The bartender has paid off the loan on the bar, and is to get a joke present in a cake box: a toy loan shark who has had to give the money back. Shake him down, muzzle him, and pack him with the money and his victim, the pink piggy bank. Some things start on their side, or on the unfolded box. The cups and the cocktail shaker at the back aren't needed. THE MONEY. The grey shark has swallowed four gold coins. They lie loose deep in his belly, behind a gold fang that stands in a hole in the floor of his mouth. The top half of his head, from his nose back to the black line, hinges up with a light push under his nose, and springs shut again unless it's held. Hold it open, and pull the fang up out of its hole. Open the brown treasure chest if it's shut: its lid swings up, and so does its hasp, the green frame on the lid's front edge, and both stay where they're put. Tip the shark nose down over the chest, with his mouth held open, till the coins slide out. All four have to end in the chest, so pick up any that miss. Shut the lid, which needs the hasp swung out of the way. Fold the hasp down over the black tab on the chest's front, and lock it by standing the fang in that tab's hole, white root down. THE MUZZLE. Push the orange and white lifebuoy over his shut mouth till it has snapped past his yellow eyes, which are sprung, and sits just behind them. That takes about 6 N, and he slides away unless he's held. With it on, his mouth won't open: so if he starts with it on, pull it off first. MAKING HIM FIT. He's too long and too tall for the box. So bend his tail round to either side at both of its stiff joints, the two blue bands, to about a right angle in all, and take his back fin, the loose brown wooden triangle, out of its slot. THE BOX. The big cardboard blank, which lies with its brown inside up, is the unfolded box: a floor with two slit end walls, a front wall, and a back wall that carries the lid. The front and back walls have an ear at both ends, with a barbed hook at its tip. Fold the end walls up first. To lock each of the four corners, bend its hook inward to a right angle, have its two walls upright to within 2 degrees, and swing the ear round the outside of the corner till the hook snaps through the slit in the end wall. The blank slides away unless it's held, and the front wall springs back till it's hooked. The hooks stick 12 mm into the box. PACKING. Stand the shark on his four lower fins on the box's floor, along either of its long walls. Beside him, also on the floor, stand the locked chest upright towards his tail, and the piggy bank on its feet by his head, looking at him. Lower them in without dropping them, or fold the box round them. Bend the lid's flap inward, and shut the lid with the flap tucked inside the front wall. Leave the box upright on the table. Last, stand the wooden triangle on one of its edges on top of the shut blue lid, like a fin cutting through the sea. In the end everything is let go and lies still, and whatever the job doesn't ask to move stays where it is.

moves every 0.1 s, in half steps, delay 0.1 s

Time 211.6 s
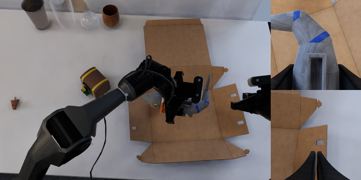C564 R593682333494578562599498511001 L542685324548588499478511403053

R557528483474504503500 L535526484492474508490
R571532483472506501500 L541536482492470508490
R549526484478504503500 L531528485494478506490
R521518483486502503500 L531536485496478506490
R499510486490500504500 L532542489496476506490
